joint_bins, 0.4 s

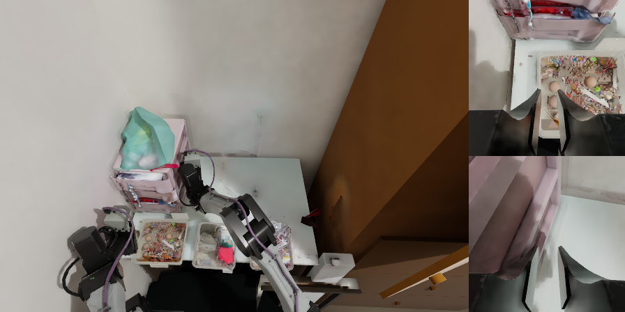R joints 43 142 102 23 25 13, 532 174 73, 92 28 -26, 26 -96 -10, 24. L joints 37 37 22 -18 32 19, 233 305 120, 88 0 -47, 0 -100 0, 19. Camera -92 -40 868, 67 3 -74, 4 -100 -1

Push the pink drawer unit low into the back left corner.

126 119 119 127 123 128 73 128 128 128 128 128 128 59
